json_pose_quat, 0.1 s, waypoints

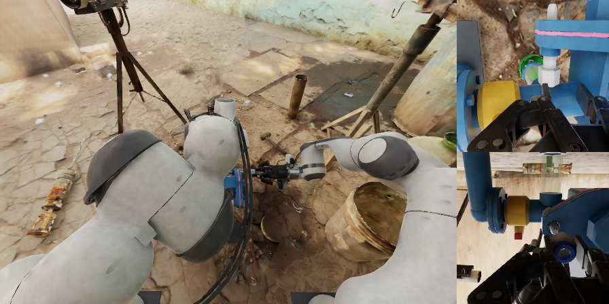R 554 -133 169, -3 100 -1, -100 -3 -1, 30. L 548 12 218, -21 1 -98, -98 -5 21, 36. Camera 60 -12 919, 64 1 -76, 1 -100 -1
{"right": {"position": [0.554, -0.133, 0.169], "rotation": [0.493, -0.511, 0.492, 0.504], "gripper": 0.030}, "left": {"position": [0.548, 0.012, 0.218], "rotation": [0.067, 0.719, -0.687, -0.081], "gripper": 0.036}}

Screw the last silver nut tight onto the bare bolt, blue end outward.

{"right": {"position": [0.554, -0.133, 0.170], "rotation": [0.495, -0.513, 0.491, 0.500], "gripper": 0.000}, "left": {"position": [0.556, 0.006, 0.189], "rotation": [0.067, 0.718, -0.689, -0.069]}}
